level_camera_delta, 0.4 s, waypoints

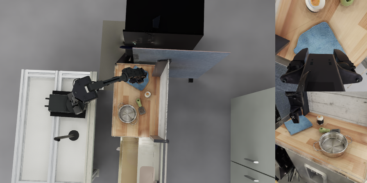R 1 1414 238, 0 100 1, -90 0 -44, 54. Camera 1464, 0 99 12, 100 0 0

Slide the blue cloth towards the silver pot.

R501528501500499500501
